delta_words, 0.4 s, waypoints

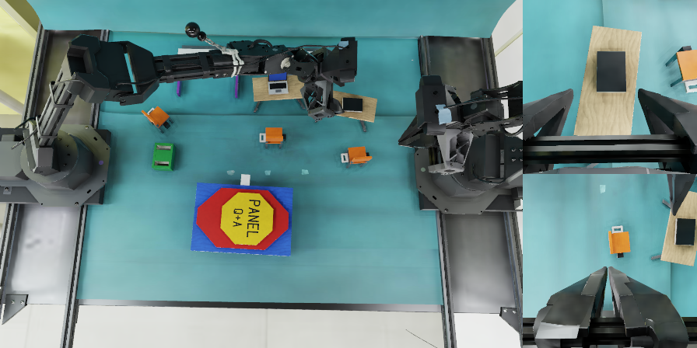R 274 647 213, -48 88 1, 2 0 100, 0. L 186 764 359, 70 71 -5, -6 -2 -100, 63. Camera 869, 0 97 22, 100 0 0

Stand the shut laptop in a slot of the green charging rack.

L right 14 down 17 near 5 tipaway 0 close 1
